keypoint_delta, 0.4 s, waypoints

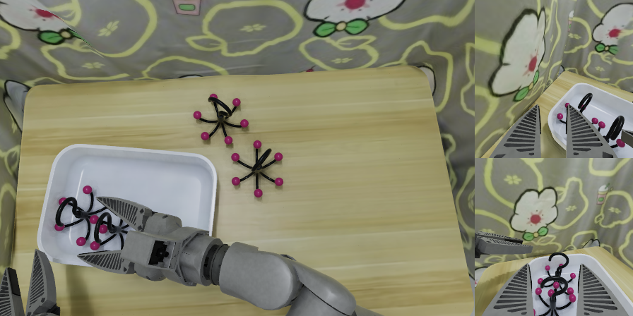R -249 607 15, -90 39 21, 23 -1 97, 90. L -374 624 -52, -42 51 75, 84 -9 53, 50. Camera 777, 0 97 23, 100 0 0

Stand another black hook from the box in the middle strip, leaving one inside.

R482550505500499495502501504 L500500500504500502496500498
